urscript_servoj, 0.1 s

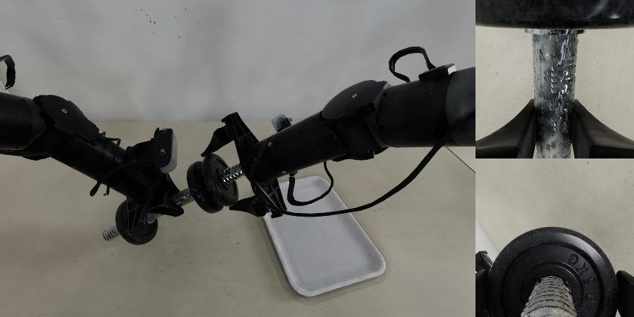R joints 36 92 -54 67 28 23, 288 10 181, 26 70 -67, -56 -45 -69, 95. L joints -19 93 -49 -45 40 98, 281 102 122, 12 -51 -85, -99 -12 -7, 24. Camera 16 -12 471, 74 0 -67, -1 -100 -1
servoj([0.6250, 1.6073, -0.9408, 1.1766, 0.4902, 0.4044]) # right
rq_move(11) # right
servoj([-0.3234, 1.6199, -0.8574, -0.7789, 0.7008, 1.7053]) # left
rq_move(193) # left

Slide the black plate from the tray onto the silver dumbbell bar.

servoj([0.6346, 1.6245, -0.9392, 1.2083, 0.4762, 0.3696]) # right
rq_move(0) # right
servoj([-0.3228, 1.6184, -0.8584, -0.7814, 0.6943, 1.7054]) # left
rq_move(255) # left
